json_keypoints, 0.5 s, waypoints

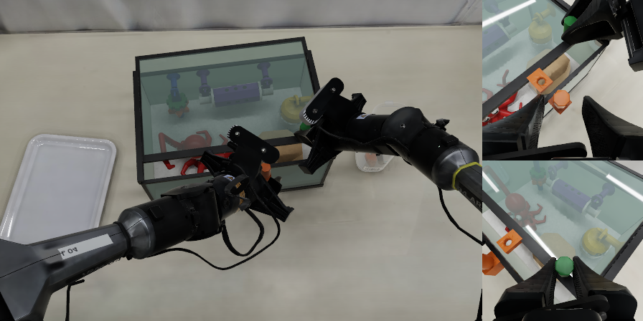R 359 -107 163, 42 52 -74, 78 -63 0, 18. L 279 -28 165, 51 -42 -75, -63 -78 0, 44. Camera 3 4 852, 40 1 -92, -2 -100 -1
{"right": {"points": [308.3, -169.9, 252.1, 344.5, -95.2, 163.4, 374.0, -119.1, 163.5]}, "left": {"points": [217.1, 21.7, 254.6, 258.5, -53.2, 164.5, 299.0, -3.1, 164.6]}}

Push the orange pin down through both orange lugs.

{"right": {"points": [308.5, -169.9, 252.2, 351.6, -100.9, 163.4, 367.2, -113.4, 163.5]}, "left": {"points": [223.5, 18.7, 248.3, 267.5, -54.9, 159.1, 305.1, -7.8, 159.2]}}
